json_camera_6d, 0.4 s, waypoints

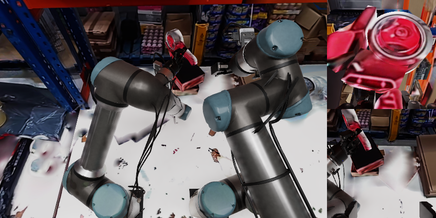R 230 -125 697, 0 4 100, 100 -4 0, 87. L 111 -296 1045, 54 -71 44, -2 -54 -84, 39. Camera 950, -1 -54 -84
{"right": {"position": [0.230, -0.125, 0.697], "rotation": [-0.041, -0.998, 0.045, 0.999, -0.041, 0.003], "gripper": 0.087}, "left": {"position": [0.111, -0.296, 1.045], "rotation": [-0.840, -0.445, 0.310, -0.024, -0.541, -0.841], "gripper": 0.039}}

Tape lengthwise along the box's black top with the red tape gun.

{"right": {"position": [0.230, -0.125, 0.697], "rotation": [-0.041, -0.998, 0.045, 0.999, -0.041, 0.003], "gripper": 0.087}, "left": {"position": [0.129, -0.271, 1.030], "rotation": [-0.839, -0.450, 0.305, -0.019, -0.536, -0.844], "gripper": 0.000}}
